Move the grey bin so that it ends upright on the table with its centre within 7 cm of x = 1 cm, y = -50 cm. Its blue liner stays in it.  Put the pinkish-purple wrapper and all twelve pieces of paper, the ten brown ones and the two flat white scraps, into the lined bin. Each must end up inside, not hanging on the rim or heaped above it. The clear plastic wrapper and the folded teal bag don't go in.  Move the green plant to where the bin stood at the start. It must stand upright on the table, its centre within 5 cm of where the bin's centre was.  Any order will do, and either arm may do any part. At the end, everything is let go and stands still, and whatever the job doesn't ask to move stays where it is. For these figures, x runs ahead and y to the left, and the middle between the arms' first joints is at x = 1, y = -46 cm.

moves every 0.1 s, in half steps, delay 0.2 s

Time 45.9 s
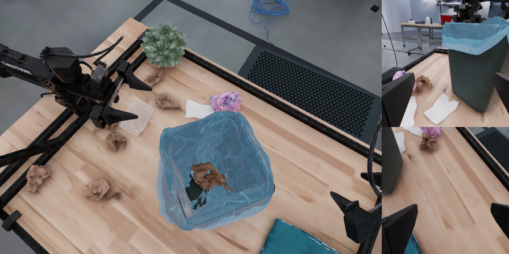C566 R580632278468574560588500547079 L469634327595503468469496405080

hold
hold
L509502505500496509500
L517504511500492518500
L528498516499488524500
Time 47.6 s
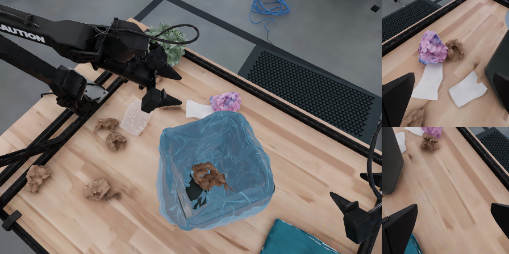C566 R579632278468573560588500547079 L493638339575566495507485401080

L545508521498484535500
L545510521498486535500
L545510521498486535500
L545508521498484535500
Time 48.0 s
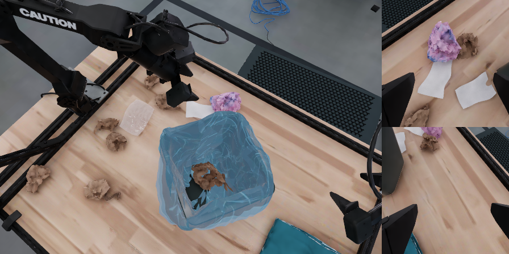C566 R579632278468573560588500547079 L502640343556583501521487403080

L545508521498484535500
L542508519497486532500
L535508515497488528500
L529506513498490521500
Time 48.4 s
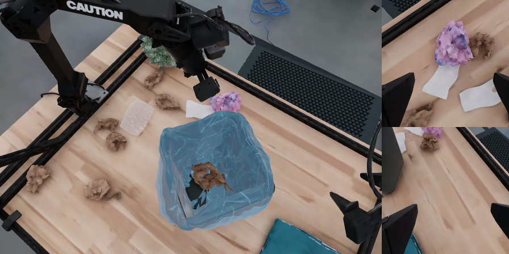C566 R579632278468573560588500547079 L510642346537593505532492406080

L516504508501494512500
L512502506500494509500
L514502507499494511500
L514504507499496511500
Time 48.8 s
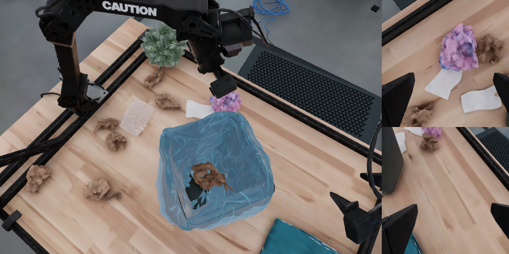C566 R579632278468573560588500547079 L515643349524597506539496408080

L512504506498496508500
L509504505499496506500
L509502505499496506500
L509502505499496506500
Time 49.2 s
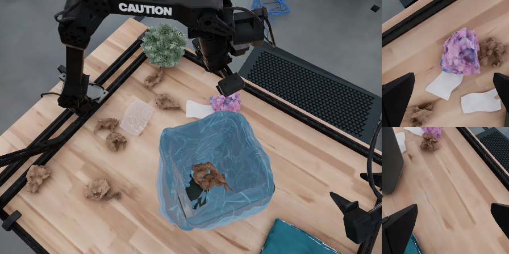C566 R579632278468573560588500547079 L518644350517598506542498409080

L510502503499498506500
L505502503499498506500
hold
hold
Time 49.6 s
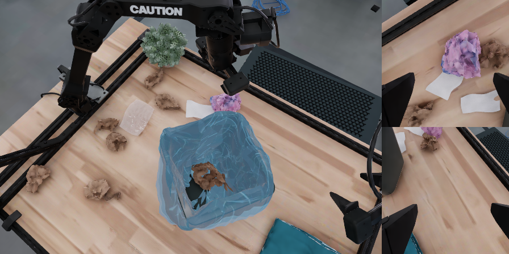C566 R579632278468573560588500547079 L519644351513599506544500410080

hold
hold
L496510494502516501500
L492518489502532501500
L490528488500542500500
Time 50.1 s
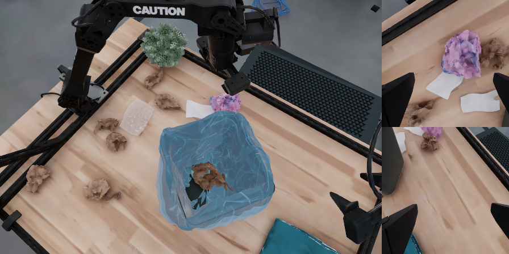C566 R579632278468573560588500547079 L519645351512599506542500409080

L490528488500542500500
L490530488500540500500
L490532488502540501500
L496548489501534498500
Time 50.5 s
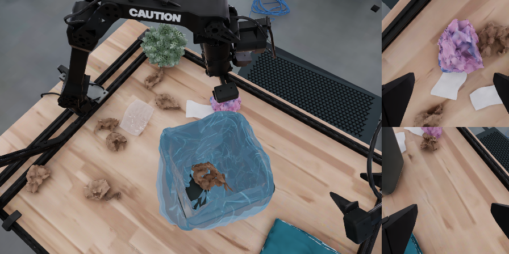C566 R579632278468573560588500547079 L516650348513599502514500401080

L502562492500526500500
L504552493500516500500
L504542497500506500500
L504538500
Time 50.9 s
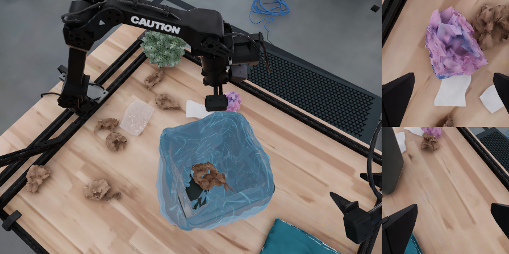C566 R579632278468573560588500547079 L516659347514599500496500400080

L506538501
L504530500
L504524502
L503518499
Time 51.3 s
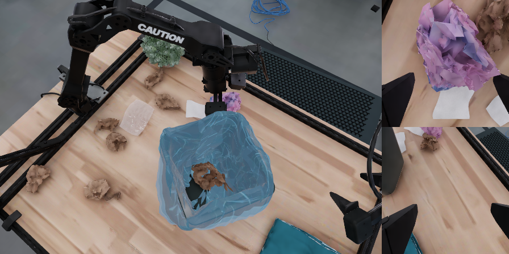C566 R579632278468573560588500547079 L517667346514599500494500400080

L502516501
L500514500
L500510500
L502510501
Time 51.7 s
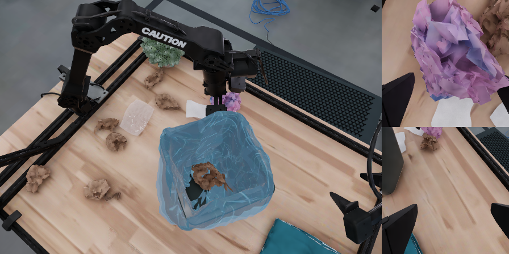C566 R579632278468573560588500547079 L517670346514599500494500400080

L503510499
L502510501
L500506500
hold
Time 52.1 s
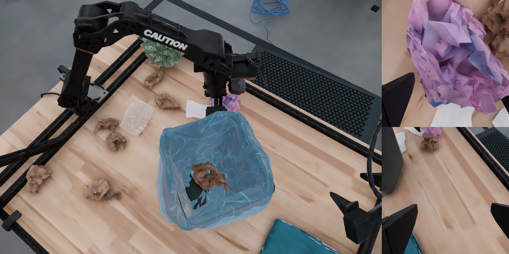C566 R579632278468573560588500547079 L518672346514599500494500400080

hold
hold
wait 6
L500500500500500500460
L502500501500500500460
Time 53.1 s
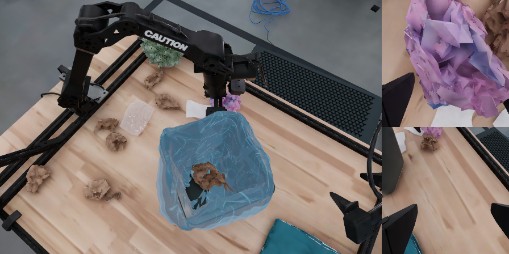C566 R579632278468573560588500547079 L518673346514599500494500400080

L502500501500500500460
L500500500500500500460
L502498501500500500463
L500500500500500500465
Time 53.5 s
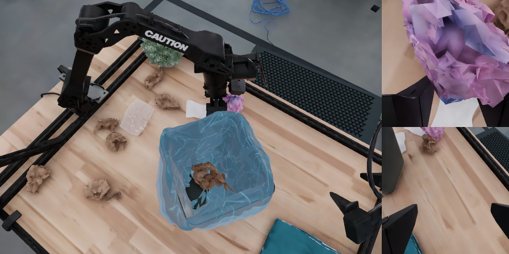C566 R579632278468573560588500547079 L518673346514599500494500400036

L500500500500500500465
L500500500500500500465
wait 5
L493474501500502500508
L485446499
L480414490499506502500
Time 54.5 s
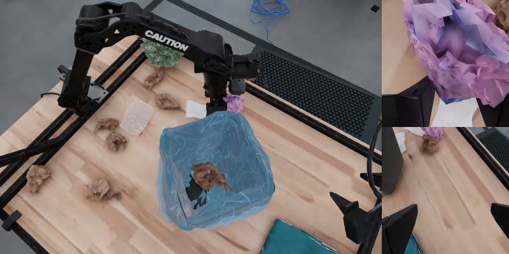C566 R579632278468573560588500547079 L517672346514599500494500400036

L477398484497508505500
L480388477496510503500
L481388472496510498500
L486390466496510489500
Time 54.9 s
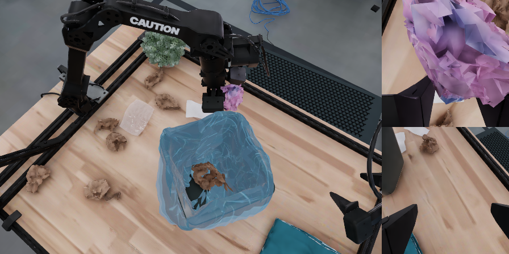C566 R579632278468573560588500547079 L514655344512599498491499400036

L489390461495510484500
L490394454496512478500
L488396449495512475500
L484404438495514475500
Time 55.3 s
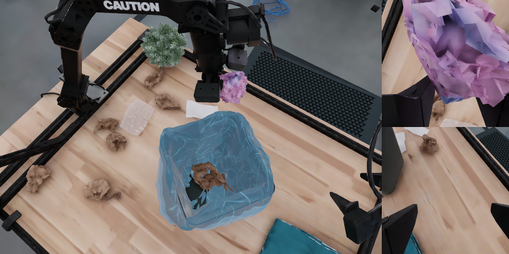C566 R579632278468573560588500547079 L512633337519598494484497401036

L479408431494516477500
L479434431496516482500
L479456435497514487500
L479466435498514490500
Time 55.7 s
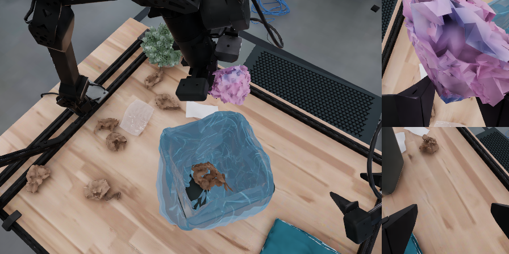C566 R579632278468573560588500547079 L508613323535593487472497404036

L487476460499510493500
L493490456499510493500
L496502442498512490500
L493502425499516488500
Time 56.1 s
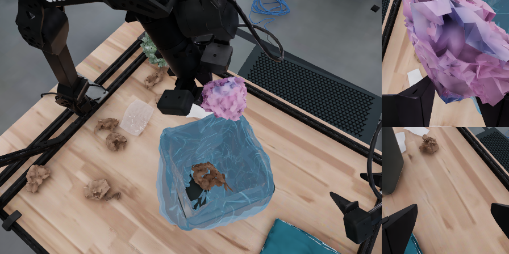C566 R579632278468573560588500547079 L506608314539591483465497406036

L496500455499508493500
L503512459498506495500
L509526446498510495500
L510532431499514493500
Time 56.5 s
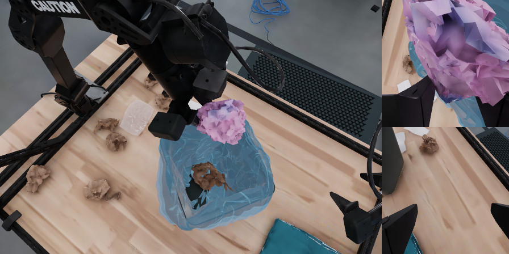C566 R579632278468573560588500547079 L505609303543588479457499409036

L506520458500508496500
L511528465500506500500
L516542459503506504500
L517552453504508505500
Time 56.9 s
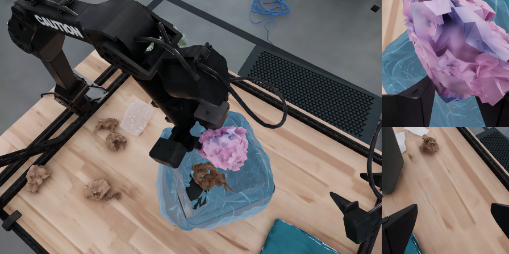C566 R579632278468573560588500547079 L507614292544586475451500413036

L511534470504506502500
L512526481
L513530484500504500500
L513530484
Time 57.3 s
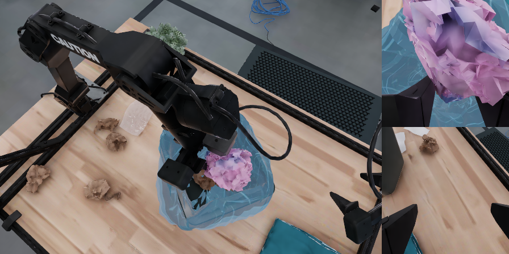C566 R579632278468573560588500547079 L509622285541587475448500415036

L510524485501502503500
L508520488
L506516492502502501500
L505512494
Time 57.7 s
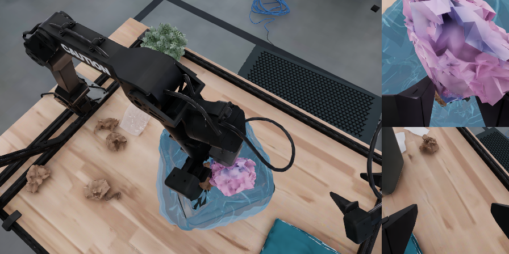C566 R579632278468573560588500547079 L511628282540588475447501415035

L505512496
L503510495
L503510495
L503510495500502500500
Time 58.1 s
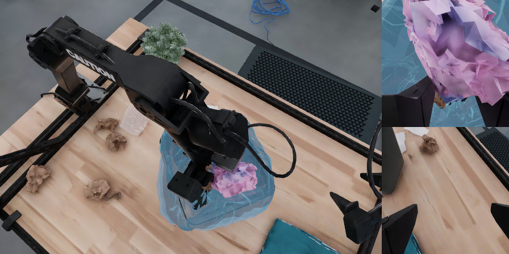C566 R579632278468573560588500547079 L512630282540588475446501416035

L503510495
L502506496
L501504498
hold
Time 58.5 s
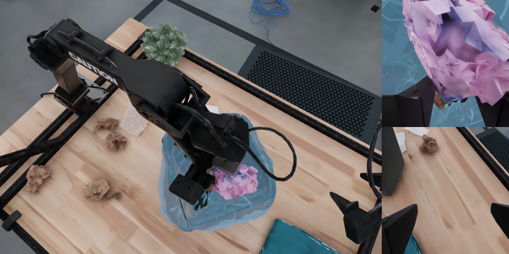C566 R579632278468573560588500547079 L513631281540588475446501416035

hold
L500498500500500500540
L498496499500502500540
L494468512504502502533
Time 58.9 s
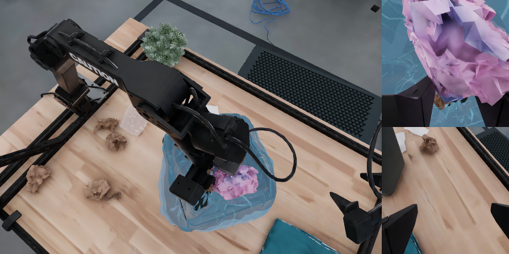C566 R579632278468573560588500547079 L513631281540588475446501416041

L490438524505502503513
L478424547506500501500
L468428562
L458454564506500505500
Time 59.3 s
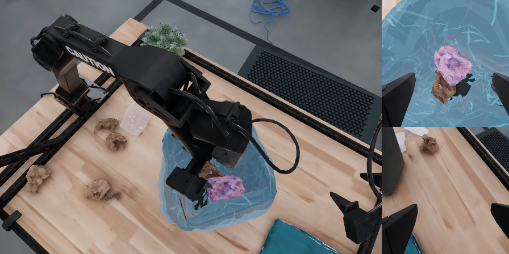C566 R579632278468573560588500547079 L511623284539589476445502417078

L456476561506500510500
L454492555507502513500
L455496558506500510500
L456498561504498509500
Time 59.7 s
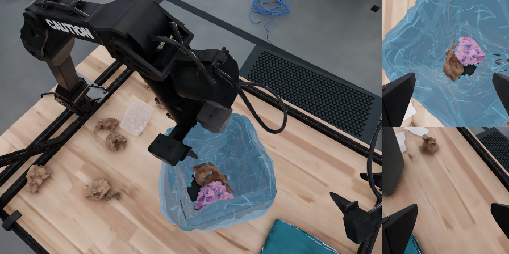C566 R579632278468573560588500547079 L503615298534592480445503417079

L458502560503498508500
L462504561502498505500
L466508563501496503500
L467510564499494502500
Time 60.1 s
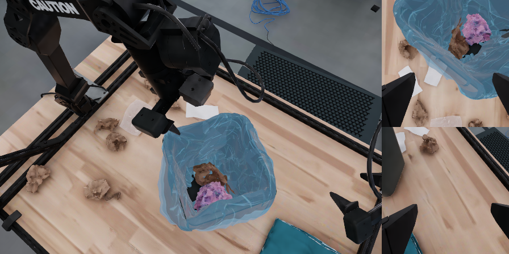C566 R579632278468573560588500547079 L495614308530594483445502416079

L471518562501494503500
L473526562501494503500
L475530562502492505500
L477538558502492510500
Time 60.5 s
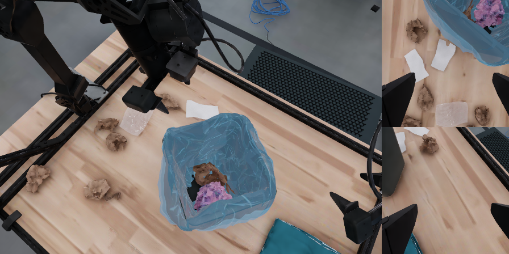C566 R579632278468573560588500547079 L488618323528595485449501414079

L477544554503492515500
L478548552505492516500
L480550548504492518500
L481556546504492522500
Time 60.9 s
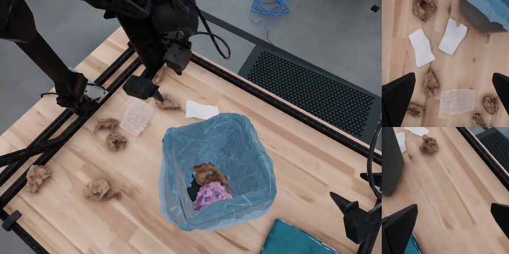C566 R579632278468573560588500547079 L484625333522597487454499411079

L483558543506494523500
L485562539508496520500
L491564536508496515500
L493560532507496513500
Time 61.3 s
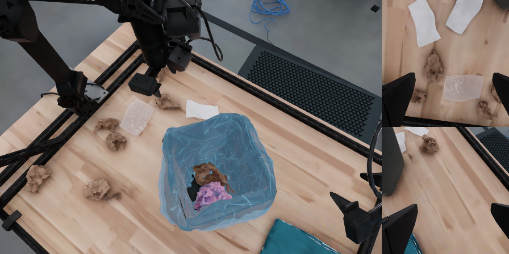C566 R579632278468573560588500547079 L480637343507599492459496409079

L496540521505498507500
L496532516504500505500
L497530514505500503500
L496532516
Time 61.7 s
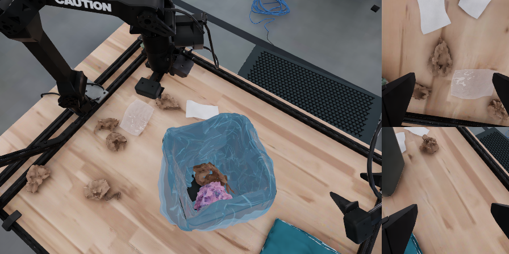C566 R579632278468573560588500547079 L479645347501600496460497408079

L500526513
L499520511502498501500
L498516508
L498512508
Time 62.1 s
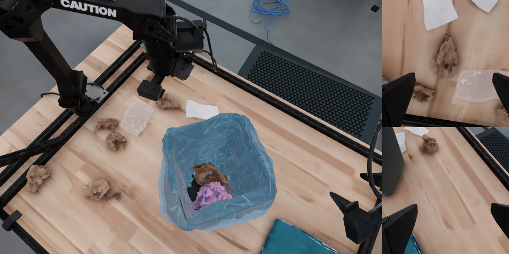C566 R579632278468573560588500547079 L478651350500600499461499408079

L499512506502500501500
L500510504
L499510506
L497510505502500501500
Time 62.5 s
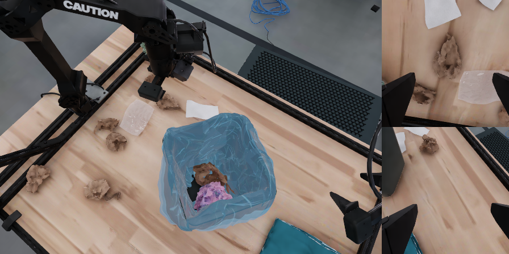C566 R579632278468573560588500547079 L478653351500600499461499408079

L500508504
L499504502
hold
hold
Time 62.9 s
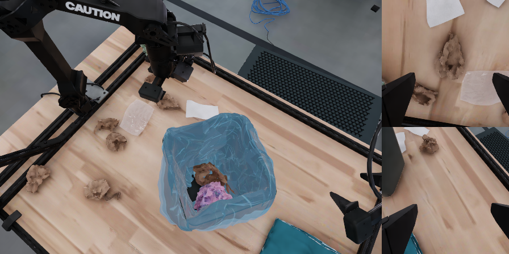C566 R579632278468573560588500547079 L478655352500600500461500408079

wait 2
L500530500500504500500
L500560500500510500500
L500568500500512500500
L500544500502508501500
L500534500
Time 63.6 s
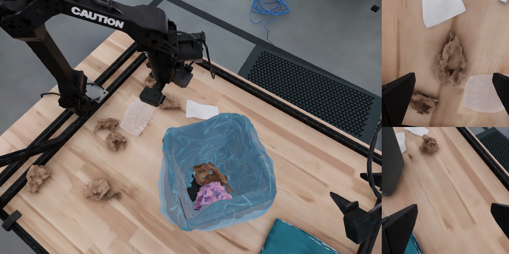C566 R579632278468573560588500547079 L478664352499600500456500410079

L500534500
L499534502500502500500
L500528500
L500522500
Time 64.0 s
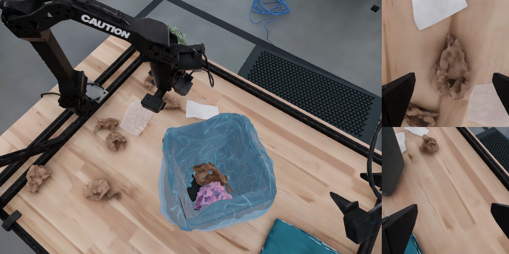C566 R579632278468573560588500547079 L478670352499600501455500411079

L500518500
L500514500
L500512500
L500510500
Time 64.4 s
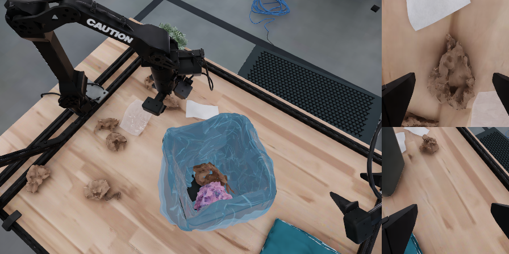C566 R579632278468573560588500547079 L478674352499600501454500411079

L500510500
L500510500
L500508500
L500506500
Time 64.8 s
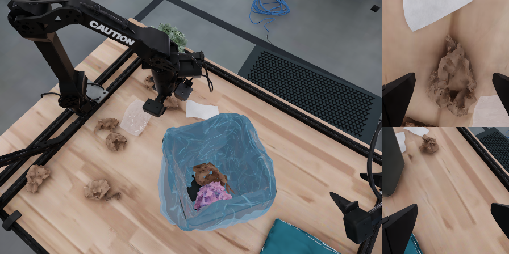C566 R579632278468573560588500547079 L478676352499600501454500411079

hold
hold
hold
hold
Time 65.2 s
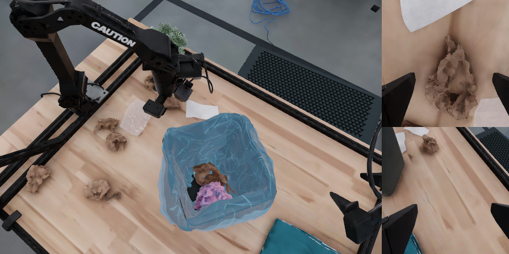C566 R579632278468573560588500547079 L478677352499600501454500411079

L500500500500500500460
L500500500500500500460
L499500502500500500460
L500500500500500500460
L500500500500500500465
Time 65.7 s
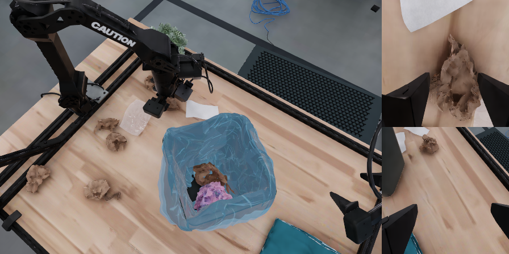C566 R579632278468573560588500547079 L478677352499600501454500411036

L500500500500500500480
L498500499499500502488
L500500500500500500488
L500500500500500500489
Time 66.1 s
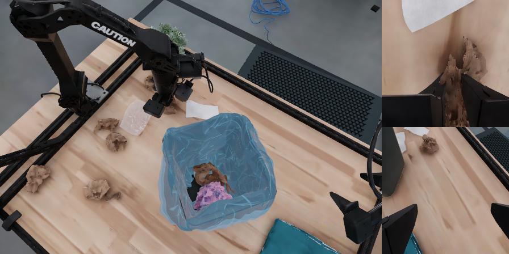C566 R579632278468573560588500547079 L478677352499600501454500411012

hold
hold
hold
hold
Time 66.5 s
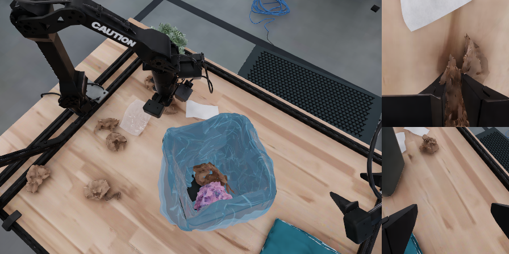C566 R579632278468573560588500547079 L477677352499600501454500411012

L506476488497500496508
L512452477496500494500
L523422464493502487500
L521408459492500489500
L525400455491500487500
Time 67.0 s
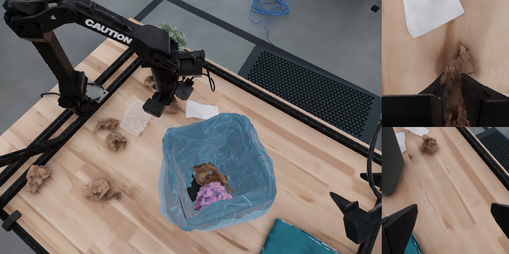C566 R579632278468573560588500547079 L480669348503600499453500411012

L523400455491500487500
L522400453491500487500
L522398453491500487500
L523400451491500487500
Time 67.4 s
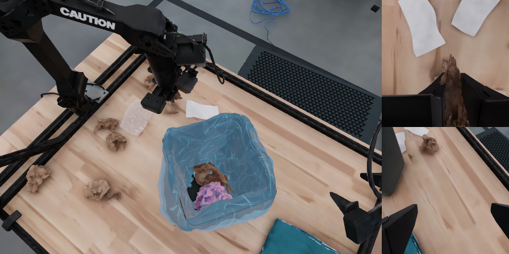C566 R579632278468573560588500547079 L485651340511599493453499411012

L525400450490500484500
L525404446490500484500
L526408444492500485500
L528414436492502485500
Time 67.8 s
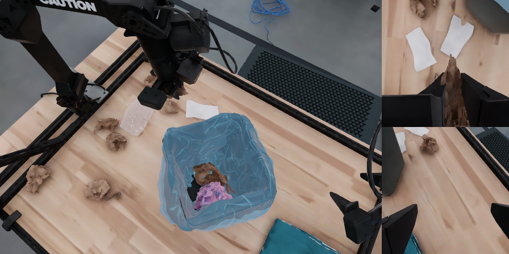C566 R579632278468573560588500547079 L490631330521597487453499412012

L530416432490502484500
L535428423490502484500
L538436416492502485500
L536464420495504488500
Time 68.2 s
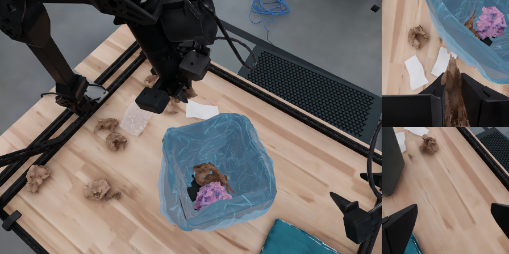C566 R579632278468573560588500547079 L496614317532593481452498412012

L532486429496504491500
L530498437495502493500
L531512439496502494500
L532526442499504497500
